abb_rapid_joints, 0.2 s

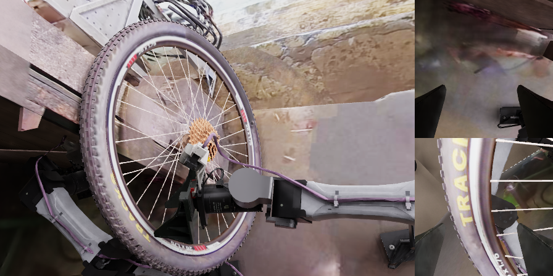R joints 73 86 77 28 -10 45, 94 168 464, 11 94 32, 77 12 -63, 87. L joints 36 99 125 -92 17 33, 285 476 314, 49 -1 -87, -3 -100 0, 87. Camera -70 -179 968, 48 37 -80, -12 -87 -47
T_ROB_R: MoveAbsJ [72.5,86.0,76.9,27.9,-10.0,44.7], vmax, fine, tool0;
T_ROB_R: g_MoveTo 87.0;
T_ROB_L: MoveAbsJ [35.7,99.0,125.1,-91.9,17.2,33.5], vmax, fine, tool0;
T_ROB_L: g_MoveTo 87.0;

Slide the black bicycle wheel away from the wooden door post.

T_ROB_R: MoveAbsJ [73.4,87.1,80.1,29.8,-8.7,45.5], vmax, fine, tool0;
